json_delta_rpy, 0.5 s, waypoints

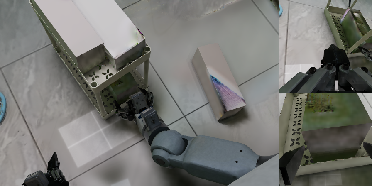R 485 -105 65, 84 -1 -54, -1 -100 0, 90. L 378 179 218, 81 -36 -47, -19 -91 37, 0. Camera 118 57 1185, 29 -17 -94, -50 -87 0

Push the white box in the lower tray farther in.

{"right": {"position": {"x": -18.5, "y": 19.9, "z": 4.0}, "rotation": {"roll": 0.0, "pitch": -0.3, "yaw": -7.6}, "grip": 0.39}, "left": {"position": {"x": 0.4, "y": -0.1, "z": 0.8}}}
